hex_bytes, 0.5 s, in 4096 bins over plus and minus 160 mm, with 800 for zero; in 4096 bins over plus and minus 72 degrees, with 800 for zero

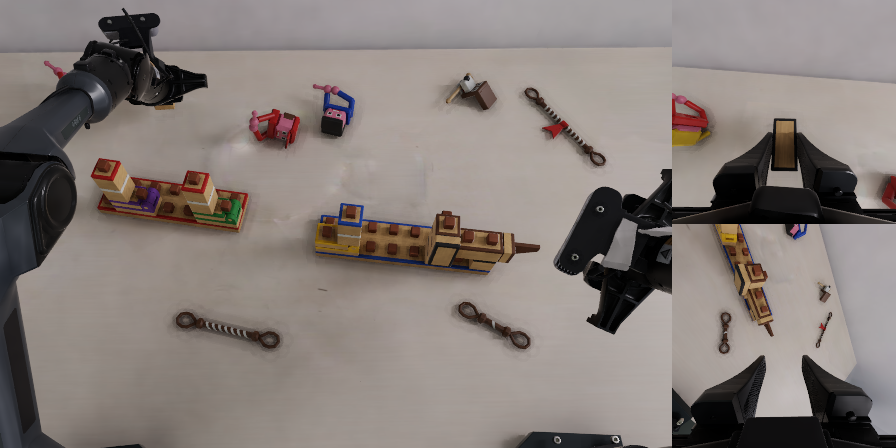R 287 501 248, -6 82 57, 41 -50 76, 47. L -283 636 592, -8 79 60, 99 3 10, 31. Camera 698, 0 88 47, 100 0 0

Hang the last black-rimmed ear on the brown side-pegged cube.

8008008008008008008789B58AC3B47DA80A7A2FFF
